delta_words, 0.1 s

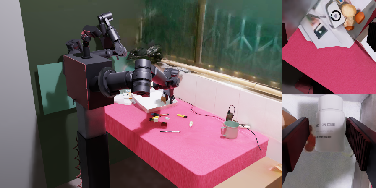R 237 817 2070, 15 84 52, 62 33 -72, 44. L -235 503 2192, 22 95 20, 95 -17 -25, 86. Camera 861, 0 34 94, 100 0 0

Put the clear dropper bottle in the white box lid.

R left 2 up 11 near 7 tipaway 0 open 2 L left 2 away 2 tipaway 0
